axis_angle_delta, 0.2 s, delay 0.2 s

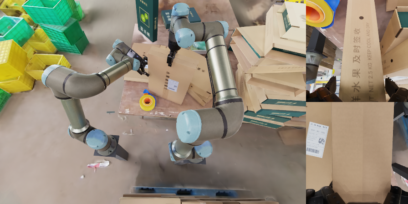R 475 -108 714, -1 0 -100, -94 34 1, 74. L 524 28 549, -30 -81 -50, 94 -34 -1, 87. Camera -170 -31 1363, 47 3 -88, 7 -100 0

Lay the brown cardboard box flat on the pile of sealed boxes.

right position: 0.0 0.0 2.5; gripper: 3.4
left position: 0.8 1.9 1.2; rotation: 0.11 -0.74 0.66 0.2; gripper: 8.8
